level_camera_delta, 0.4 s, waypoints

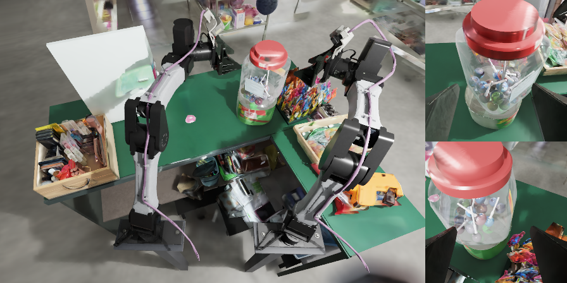R 306 518 641, -71 13 70, 70 -1 71, 87. L 72 520 689, 97 6 22, 23 -4 -97, 86. Camera 834, -1 84 55, 100 1 0

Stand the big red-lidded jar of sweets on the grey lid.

R521498504502508496500 L471503527500487501501
